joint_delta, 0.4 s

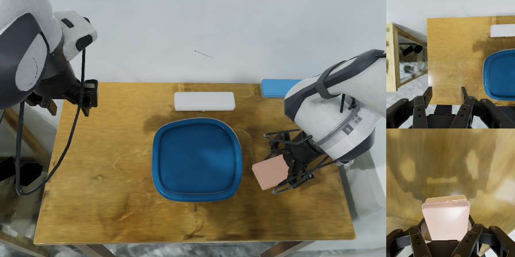R joints -11 8 8 -158 45 148 26, 329 -269 19, -13 38 -92, -94 -33 -1, 77. L joints -3 -36 -12 -152 -6 120 -10, 360 217 291, 8 2 -100, 0 -100 -2, 61. Camera 4 6 852, 49 -6 -87, -3 -100 5

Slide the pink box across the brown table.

R500513501505503502497465 L484688454610463454436493
